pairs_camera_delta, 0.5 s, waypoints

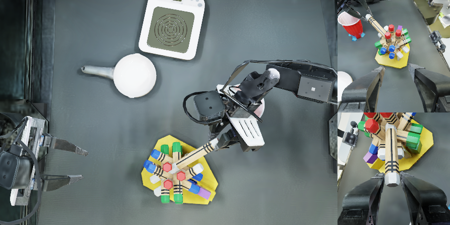R 102 67 705, -43 62 66, -30 -78 55, 22. L -171 102 610, 86 19 47, -19 98 -6, 35. Camera 863, -6 -7 -100

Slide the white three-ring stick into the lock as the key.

R: position x=-5 y=+4 z=+2 rotation rx=-0.9 ry=-0.7 rz=+0.6 grip=-22 | L: position x=+0 y=+0 z=+0 rotation rx=-0.1 ry=+0.0 rz=-0.1 grip=+1
